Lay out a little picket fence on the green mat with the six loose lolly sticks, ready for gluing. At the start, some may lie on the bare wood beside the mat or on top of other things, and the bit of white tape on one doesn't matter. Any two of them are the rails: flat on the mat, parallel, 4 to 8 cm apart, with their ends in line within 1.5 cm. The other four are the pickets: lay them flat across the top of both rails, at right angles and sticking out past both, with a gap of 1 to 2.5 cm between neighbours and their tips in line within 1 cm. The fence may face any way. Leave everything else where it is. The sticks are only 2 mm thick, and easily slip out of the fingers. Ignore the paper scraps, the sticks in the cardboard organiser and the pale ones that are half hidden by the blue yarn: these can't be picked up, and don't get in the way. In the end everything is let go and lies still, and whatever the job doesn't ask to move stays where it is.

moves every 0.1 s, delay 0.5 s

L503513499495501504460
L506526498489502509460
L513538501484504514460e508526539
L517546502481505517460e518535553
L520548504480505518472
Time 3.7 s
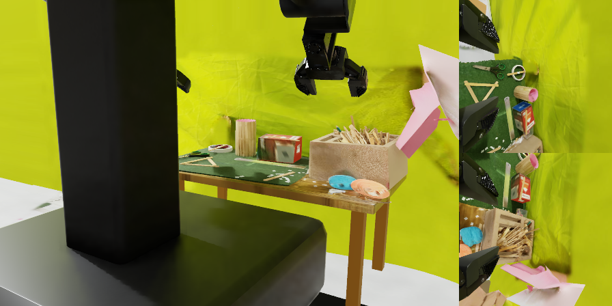C512 R563524518533558574591501459083e512437407 L464528577552560561576500436083e387437486

L521550503479505519483
L521546505482504517492
L520542506484504516500
L514530504490503511500e540509545
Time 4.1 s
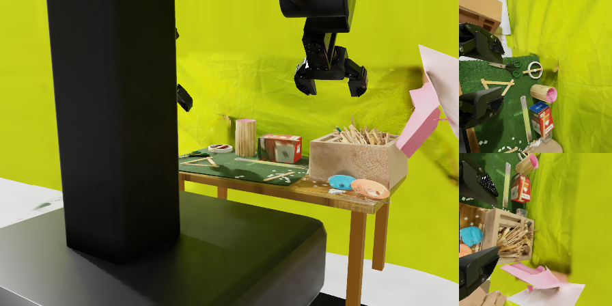C512 R563524518533558574591501459083e512437407 L465542575541579545574500433044e391444495

L511517505495502505500e522502531
L503509502498501502500
L500502502
hold
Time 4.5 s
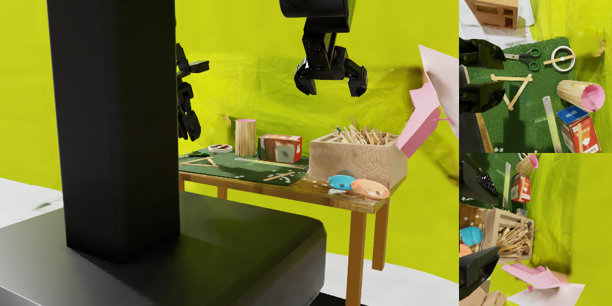C512 R563524518533558574591501459083e512437407 L470563574519597517570499429023e408457517

hold
hold
L500503500
L500505500
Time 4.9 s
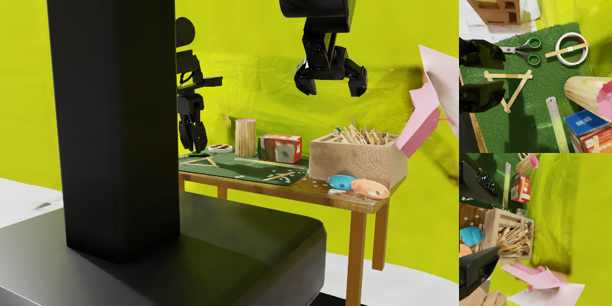C512 R563524518533558574591501459083e512437407 L473570575512599510569499427023e418459528

L500507499
L501507499
L502507498
L502506499e499499509
L502506499e498498510
L499506501
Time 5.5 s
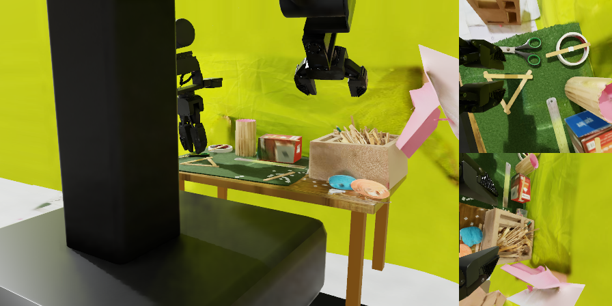C512 R563524518533558574591501459083e512437407 L473571575512599510569499427023e418459529

L500506500
L500504500
L501503500
L501502500
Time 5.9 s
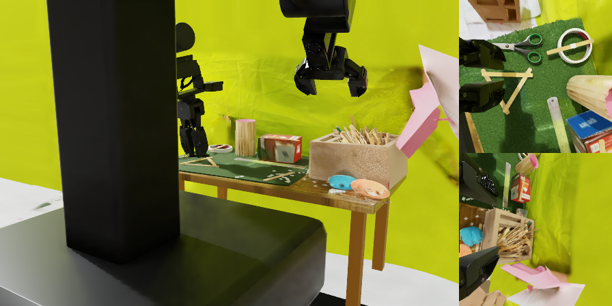C512 R563524518533558574591501459083e512437407 L474573574512599510569498427023e419459530

L502501500
L502501500e498498507
L502502500e498498508
L498502501
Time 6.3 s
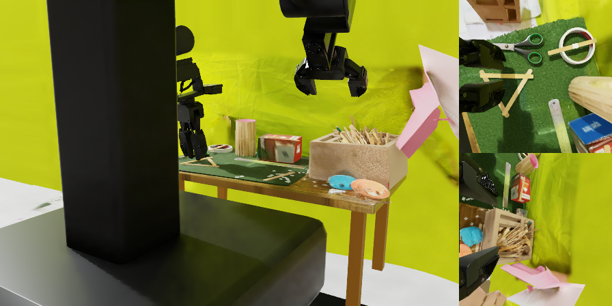C512 R563524518533558574591501459083e512437407 L473575574512599510569499427023e419459531

hold
L500501500
L500502500
hold
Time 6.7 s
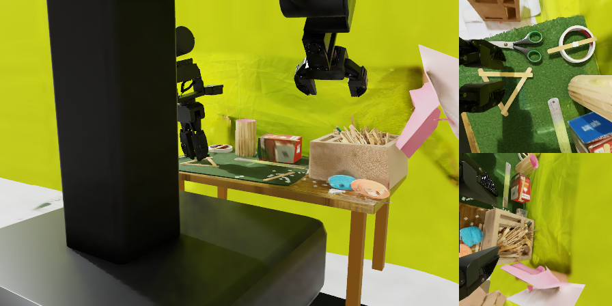C512 R563524518533558574591501459083e512437407 L474576574512599510569499427023e418459532

L501501500
L501501500e499498507
L501502500e499498507
L498502502
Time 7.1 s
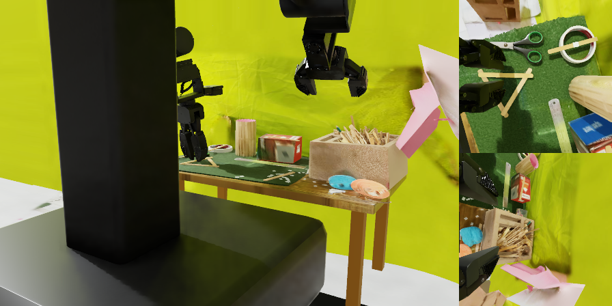C512 R563524518533558574591501459083e512437407 L474576574512599510569499427023e418458533

hold
L500501500
L500502500
hold
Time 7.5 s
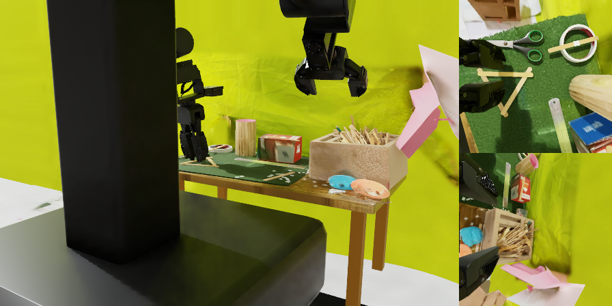C512 R563524518533558574591501459083e512437407 L474577574512599510569499427023e418458534

L500500500
hold
hold
hold
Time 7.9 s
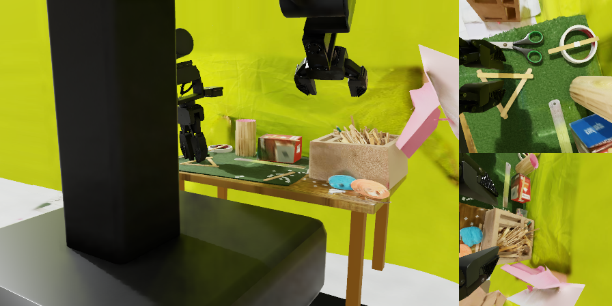C512 R563524518533558574591501459083e512437407 L474577574512599510569499427023e418458535

L500500500500500500478
L500500500500500500478
L500500499500500500484
L499500500500500500492
L500499500500500500492
L500499500500500500492
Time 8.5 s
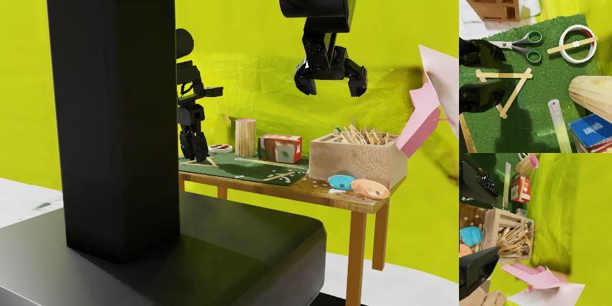C512 R563524518533558574591501459083e512437407 L474577575512599510569499427020e418458535

hold
hold
hold
hold
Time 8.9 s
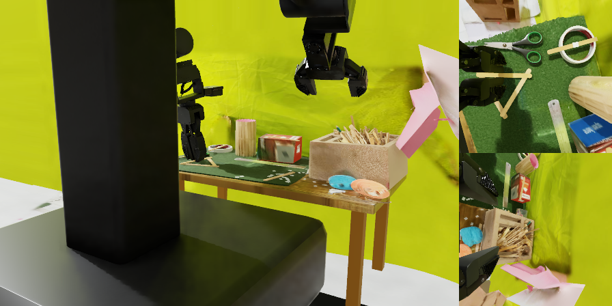C512 R563524518533558574591501459083e512437407 L474577575512599510568499427009e418458535

L500495500
L500490500
L507482496500501500492
L512477491500502500492
L530483479500505499492
L543492469500507499492
L551497462499509499492
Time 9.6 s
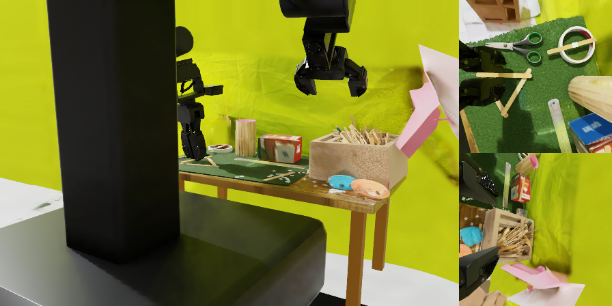C512 R563524518533558574591501459083e512437407 L474575574512599510568499427009e417458535

L550498465499509499492
L548500466500509500492
L548500465500509500492e534500501
L548503465500508500492e536498504
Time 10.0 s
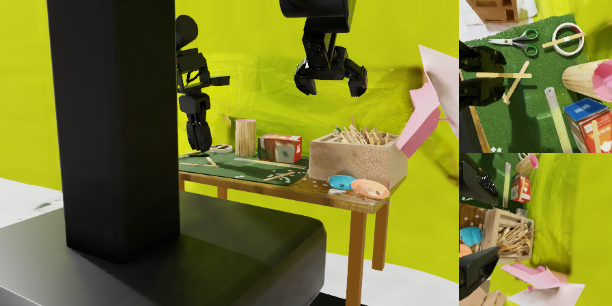C512 R563524518533558574591501459083e512437407 L480568569512599510565500424009e418458533

L546506468500508500492
L532513478500506500492
L518519489500504500492
L504517498
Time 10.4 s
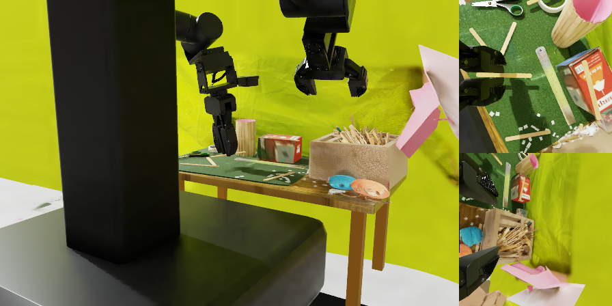C512 R563524518533558574591501459083e512437407 L500568555513599508556499417009e431460529

L502511500
L502506501
L501504500
L502501499
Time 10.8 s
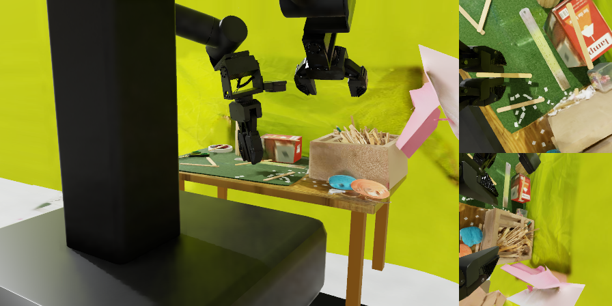C512 R563524518533558574591501459083e512437407 L515572543514599506548498412009e444459530

L502500499
hold
hold
hold
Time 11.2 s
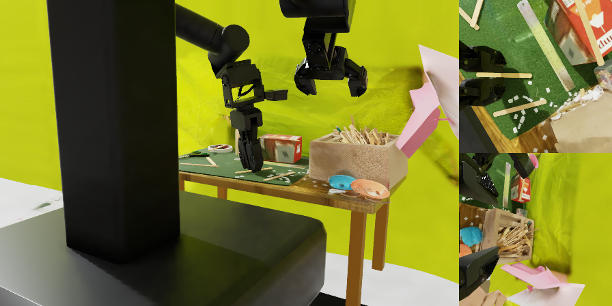C512 R563524518533558574591501459083e512437407 L515576543513599506547499412009e448457533

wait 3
L500498500500500500514
L500495500500500500511
L500489501500500500509
L498485501
L492479514501496499500e476502511
L485476527501492498500e468502516
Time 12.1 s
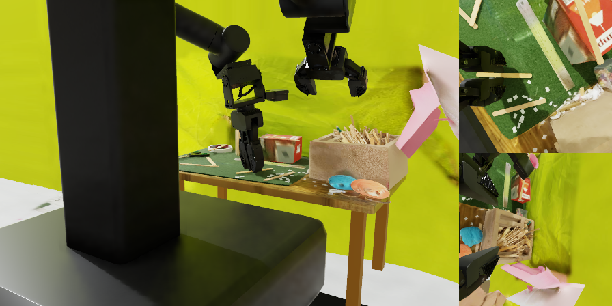C512 R563524518533558574591501459083e512437407 L515576543514599506547499412009e448457533

L475486545502489498500
L473495552502487497500
L469500556503486497500
L470500556503485497500
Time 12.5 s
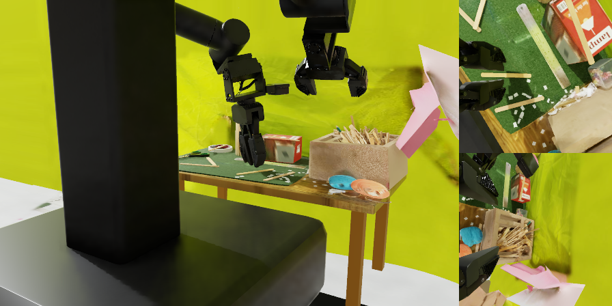C512 R563524518533558574591501459083e512437407 L516571544514599506548498412019e444458534

L471500555503485497500
L471500556503485497500
L469501556503485498500
L468500556503485499500
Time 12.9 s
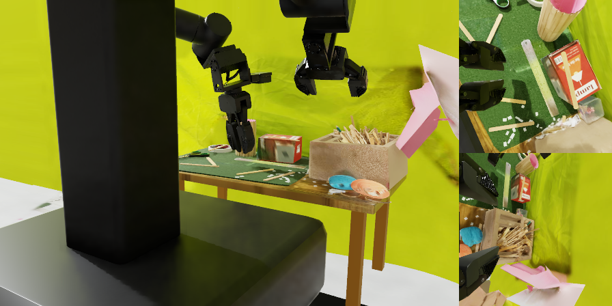C512 R563524518533558574591501459083e512437407 L507566561517598511561499421019e433458540

L472501552503487498500
L476502548503488498500
L484506529502493500500
L492509515501496500500
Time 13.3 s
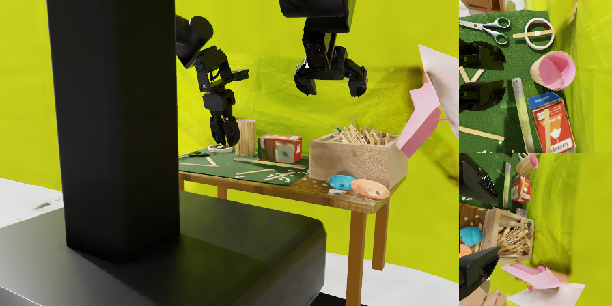C512 R563524518533558574591501459083e512437407 L496566583518597518576498435019e425456544

L498506505
L499502501
hold
hold
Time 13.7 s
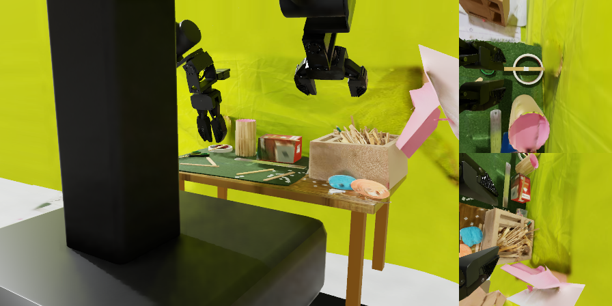C512 R563524518533558574591501459083e512437407 L487567602517595525586498449019e424455548

hold
L499505501
L499509501501501500500
L499509501
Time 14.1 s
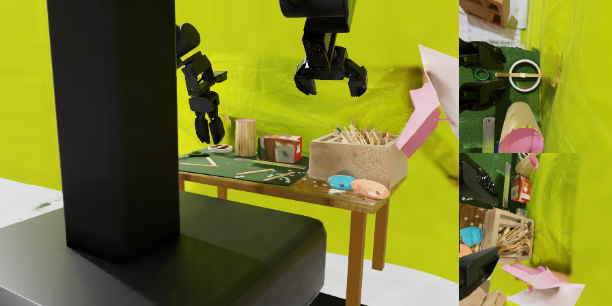C512 R563524518533558574591501459083e512437407 L485569604516595526587498451019e425454550

L500507501
L500505501
L500506501
L500507500
L500504500
L500502500
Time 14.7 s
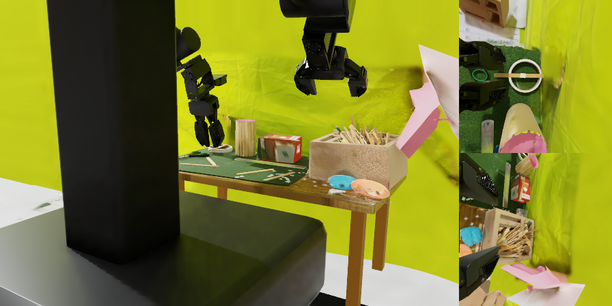C512 R563524518533558574591501459083e512437407 L485572605516595526587499450019e427454550

L500502501
hold
hold
hold
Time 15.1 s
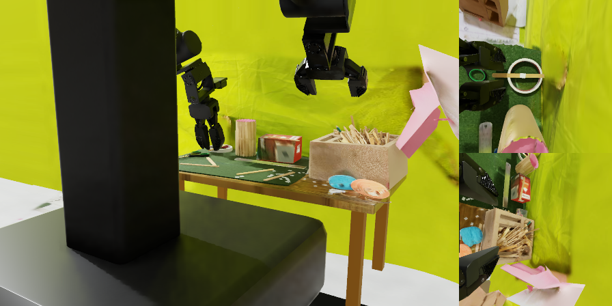C512 R563524518533558574591501459083e512437407 L485575605516595526587499450019e429454550

hold
L500500500500500500481
L500500500500500500481
L500500500500500500487
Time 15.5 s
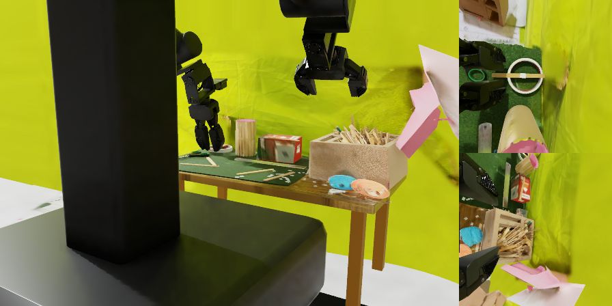C512 R563524518533558574591501459083e512437407 L485575605516595526587499450019e430454550

L500500500500500500492
L500500500500500500492
L500500500500500500492
hold
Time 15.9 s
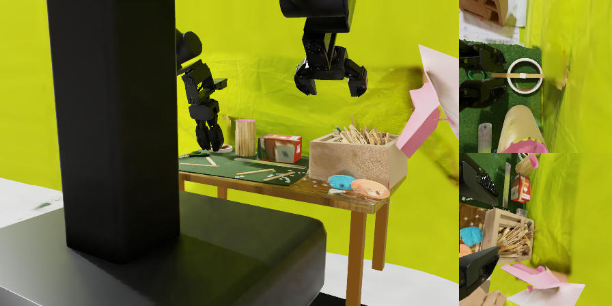C512 R563524518533558574591501459083e512437407 L485575605516595526587499450011e430454550

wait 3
L500495500
L500489500
L497482492
L495478484500501500492
L494486469
L493493461500502500492
L494499454499504501492
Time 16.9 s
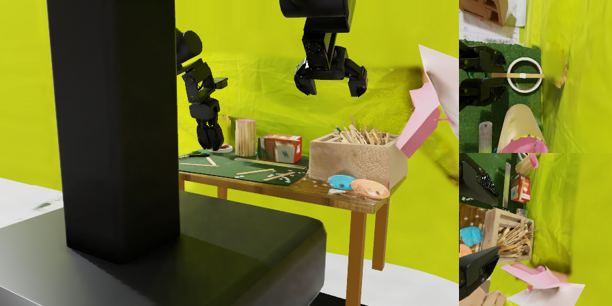C512 R563524518533558574591501459083e512437407 L486574605517595526587499450009e429454550

L496501455499506501492
L502501455499509500492
L505501455500511500492
L511501458500513500492
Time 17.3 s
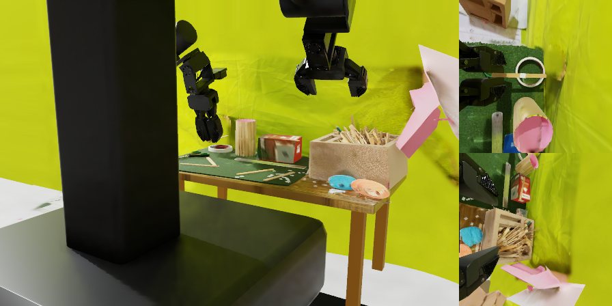C512 R563524518533558574591501459083e512437407 L485567597517595527586499449009e419455545

L515501459500514500492
L520500462500516500492
L523500462500518501492
L528503466500519500492
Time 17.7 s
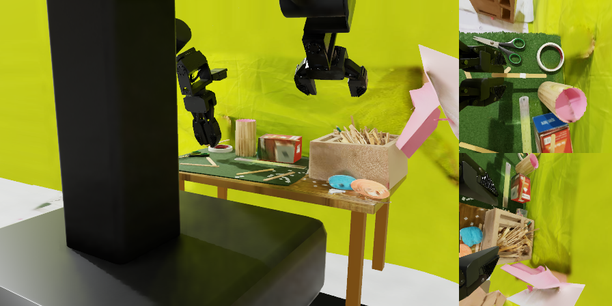C512 R563524518533558574591501459083e512437407 L484567582519595525582499442009e413456538

L531506469500520499492
L519516479500514501492
L511523488500508501492
L503520496500503500492
